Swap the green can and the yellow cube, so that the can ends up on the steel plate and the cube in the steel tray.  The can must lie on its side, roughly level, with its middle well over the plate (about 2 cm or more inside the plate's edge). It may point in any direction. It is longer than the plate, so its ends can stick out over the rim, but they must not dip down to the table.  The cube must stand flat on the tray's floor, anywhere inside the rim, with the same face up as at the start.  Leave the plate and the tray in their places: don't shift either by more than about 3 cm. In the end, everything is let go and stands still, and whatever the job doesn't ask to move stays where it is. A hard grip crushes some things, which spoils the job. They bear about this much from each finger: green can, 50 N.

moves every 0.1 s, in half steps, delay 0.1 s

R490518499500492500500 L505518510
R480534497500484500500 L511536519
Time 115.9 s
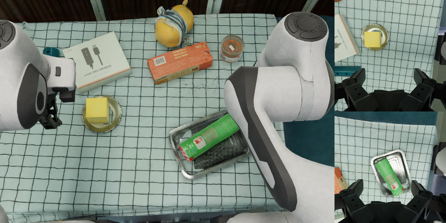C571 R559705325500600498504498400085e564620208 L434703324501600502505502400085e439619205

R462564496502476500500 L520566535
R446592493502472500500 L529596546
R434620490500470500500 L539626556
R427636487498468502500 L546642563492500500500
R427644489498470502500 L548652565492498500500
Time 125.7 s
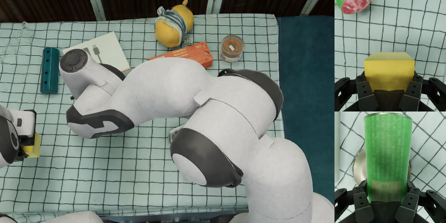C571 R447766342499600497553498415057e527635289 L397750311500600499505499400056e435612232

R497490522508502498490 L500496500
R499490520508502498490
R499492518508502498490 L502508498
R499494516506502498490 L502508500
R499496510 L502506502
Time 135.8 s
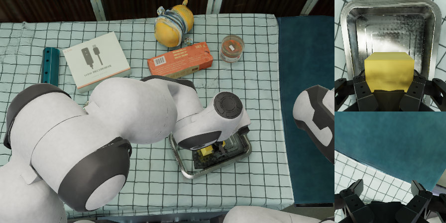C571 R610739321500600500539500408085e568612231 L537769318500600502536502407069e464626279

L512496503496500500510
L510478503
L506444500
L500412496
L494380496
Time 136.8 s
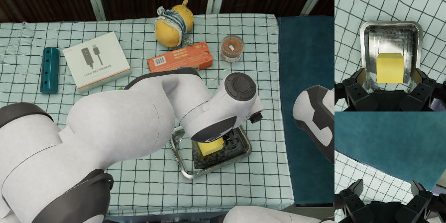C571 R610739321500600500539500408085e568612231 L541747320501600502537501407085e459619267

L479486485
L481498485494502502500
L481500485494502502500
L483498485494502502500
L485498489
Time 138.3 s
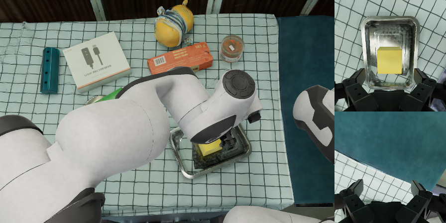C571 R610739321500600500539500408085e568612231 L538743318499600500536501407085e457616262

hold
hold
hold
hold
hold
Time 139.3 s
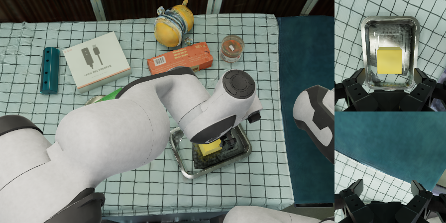C571 R610739321500600500539500408085e568612231 L538743318500600500536501407085e457616262

done
